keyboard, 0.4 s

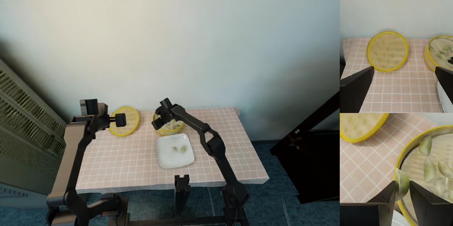R -86 721 565, -50 80 33, 68 14 72, 16. L -312 510 425, -4 66 75, 100 -2 6, 85. Camera 855, -2 74 67, 100 3 0

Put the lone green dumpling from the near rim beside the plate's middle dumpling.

R> a2 f16 s25 x5
